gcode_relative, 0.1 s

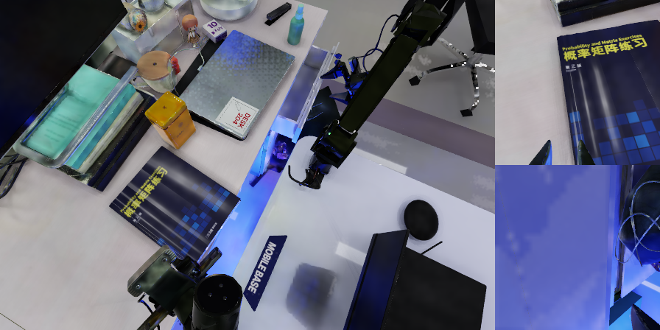R 70 -645 114, 77 4 -64, -64 0 -77, 87. L 200 77 336, 82 -20 -53, -27 -96 -6, 16. Camera 70 -10 823, 16 -31 -94, -89 -46 0

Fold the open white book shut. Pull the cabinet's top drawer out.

T1 G91 G1 X-12.4 Y-0.7 Z0.6 A0.0 B1.3 C0.2 S87.4
T2 G91 G1 X9.0 Y-7.7 Z1.9 A0.1 B1.9 C0.2 S28.2
